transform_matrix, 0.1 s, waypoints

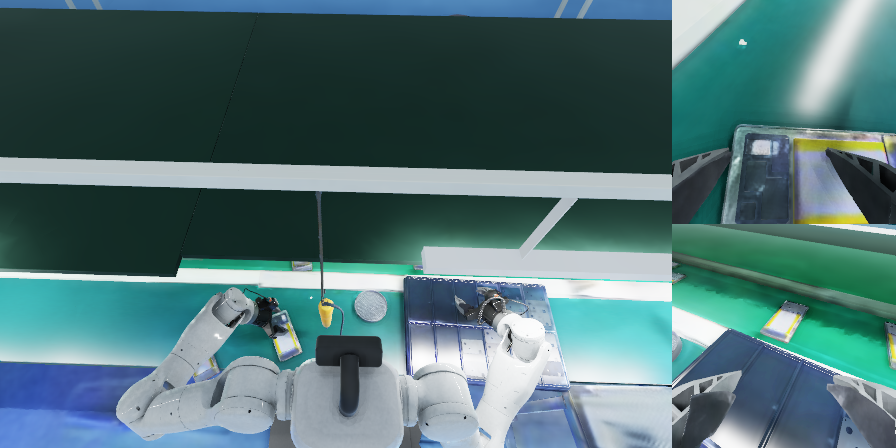R 362 -405 151, 76 32 -56, 40 -92 3, 79. L 301 224 17, 15 -52 -84, -88 -46 13, 79. Camera -121 19 1244, 57 2 -82, 4 -100 0
right matrix: 0.507 0.400 0.764 0.362 0.244 -0.916 0.318 -0.405 0.827 0.025 -0.562 0.151; gripper: 0.079
left matrix: 0.453 -0.879 0.147 0.301 -0.719 -0.458 -0.523 0.224 0.527 0.131 -0.840 0.017; gripper: 0.079

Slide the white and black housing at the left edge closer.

left matrix: 0.458 -0.876 0.150 0.288 -0.714 -0.463 -0.524 0.210 0.529 0.134 -0.838 0.017; gripper: 0.078
